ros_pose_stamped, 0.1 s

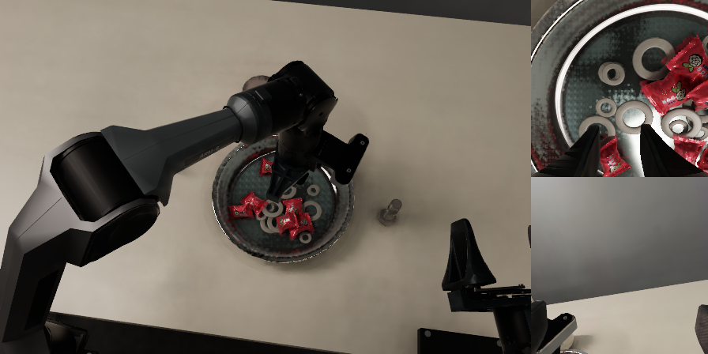R 180 -257 249, 98 20 4, 20 -93 -31, 100. L 315 -26 60, 3 -1 -100, -94 35 -3, 27. Camera -13 -19 741, 42 6 -91, 13 -99 0
right_pose: {position: {x: 0.1803, y: -0.2571, z: 0.2486}, orientation: {x: -0.691, y: 0.038, z: -0.698, w: 0.184}}
right_gripper: {position: 0.0998}
left_pose: {position: {x: 0.3155, y: -0.0261, z: 0.0604}, orientation: {x: -0.572, y: 0.820, z: -0.013, w: 0.007}}
left_gripper: {position: 0.0272}

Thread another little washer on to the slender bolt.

right_pose: {position: {x: 0.1803, y: -0.2572, z: 0.2487}, orientation: {x: -0.691, y: 0.038, z: -0.698, w: 0.184}}
left_pose: {position: {x: 0.3129, y: -0.0435, z: 0.0632}, orientation: {x: -0.580, y: 0.814, z: -0.026, w: -0.012}}
left_gripper: {position: 0.0262}
